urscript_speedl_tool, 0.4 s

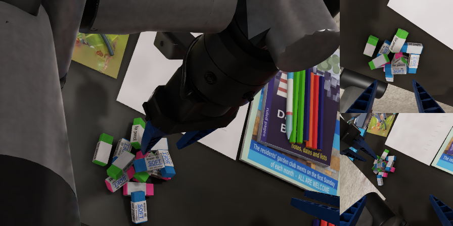R 533 562 118, -63 71 31, 77 58 25, 101. L 343 620 184, 4 96 -27, 97 3 26, 53. Camera 708, 47 83 31, 87 -49 0

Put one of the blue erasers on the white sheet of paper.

speedl(in_tool([0.000, 0.000, 0.000, 0.00, 0.00, 0.00]), a=5) # right
rq_move(0) # right
speedl(in_tool([-0.002, 0.002, 0.060, -0.01, -0.01, -0.02]), a=5) # left
rq_move(124) # left
